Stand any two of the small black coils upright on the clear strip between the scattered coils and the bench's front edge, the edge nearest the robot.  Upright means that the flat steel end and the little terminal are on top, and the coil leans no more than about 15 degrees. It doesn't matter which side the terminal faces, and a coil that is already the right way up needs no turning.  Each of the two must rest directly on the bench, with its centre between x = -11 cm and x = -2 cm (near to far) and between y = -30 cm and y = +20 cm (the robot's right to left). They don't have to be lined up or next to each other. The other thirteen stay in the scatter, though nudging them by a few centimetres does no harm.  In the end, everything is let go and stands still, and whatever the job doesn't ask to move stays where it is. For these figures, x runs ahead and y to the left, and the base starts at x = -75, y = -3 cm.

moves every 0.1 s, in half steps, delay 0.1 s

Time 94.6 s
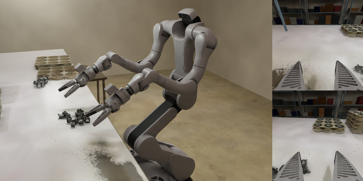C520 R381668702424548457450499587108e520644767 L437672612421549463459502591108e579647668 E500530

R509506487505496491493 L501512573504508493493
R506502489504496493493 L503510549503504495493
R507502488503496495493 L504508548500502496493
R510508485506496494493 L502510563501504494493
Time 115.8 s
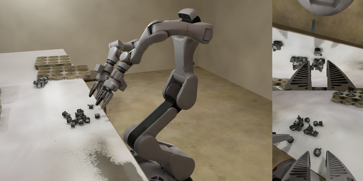C520 R427684725457576451425500566054e505629830 L442683684449578462560500420054e529557677 E500530

hold
hold
hold
hold
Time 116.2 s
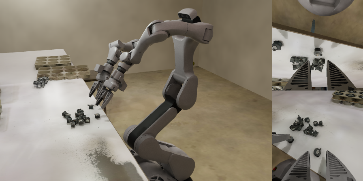C520 R427684725457576451425500566054e505629830 L442683684449578462560500420054e529557677 E500530

done
